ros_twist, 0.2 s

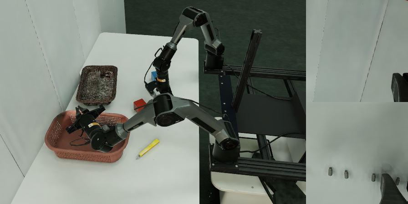R 244 -80 17, -11 -7 -99, 52 -85 0, 22. L 577 227 197, 62 -78 -10, 74 62 -26, 4. Camera 215 966 968, 6 -73 -69, -100 -9 1

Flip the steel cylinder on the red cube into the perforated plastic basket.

right_twist: {linear: {x: -0.007, y: -0.016, z: -0.010}, angular: {x: 0.01, y: -0.01, z: 0.34}}
right_gripper: {position: 0.023}
left_twist: {linear: {x: 0.000, y: 0.000, z: -0.002}, angular: {x: 0.00, y: 0.00, z: 0.00}}
left_gripper: {position: 0.000}
